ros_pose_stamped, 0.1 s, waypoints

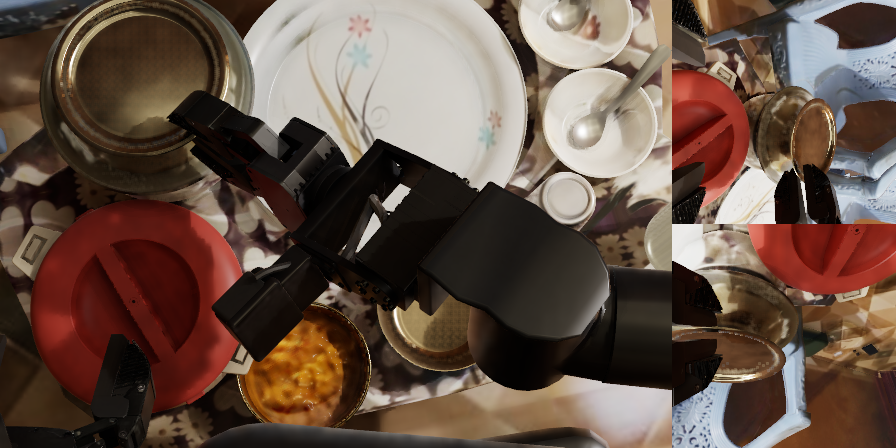R 424 99 172, 58 62 -53, 46 28 84, 11. L 274 220 186, 81 -13 -56, -15 -99 1, 82. Camera 154 23 951, 22 -3 -98, -16 -99 0
right_pose: {position: {x: 0.4236, y: 0.0986, z: 0.1716}, orientation: {x: 0.380, y: 0.787, z: 0.463, w: 0.147}}
right_gripper: {position: 0.0107}
left_pose: {position: {x: 0.2738, y: 0.2202, z: 0.1856}, orientation: {x: 0.882, y: -0.065, z: 0.465, w: 0.042}}
left_gripper: {position: 0.0824}

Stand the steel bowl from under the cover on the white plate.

right_pose: {position: {x: 0.4284, y: 0.0989, z: 0.1637}, orientation: {x: 0.382, y: 0.787, z: 0.461, w: 0.147}}
right_gripper: {position: 0.0242}
